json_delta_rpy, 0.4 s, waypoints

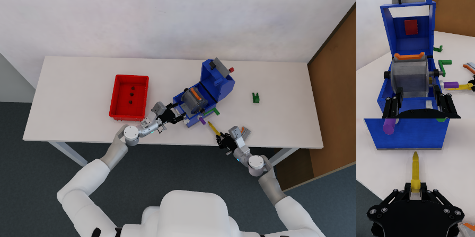R 488 -152 28, 69 51 -50, 59 -81 0, 16. L 561 49 153, 61 -76 -21, -78 -63 0, 54. Camera 30 42 1267, 40 1 -92, 5 -100 1

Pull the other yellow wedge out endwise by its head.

{"right": {"position": {"x": 2.0, "y": 3.5, "z": -0.7}, "rotation": {"roll": 0.2, "pitch": -0.5, "yaw": 0.3}, "grip": 0.00}, "left": {"rotation": {"roll": 0.0, "pitch": 0.1, "yaw": 0.0}, "grip": 0.77}}
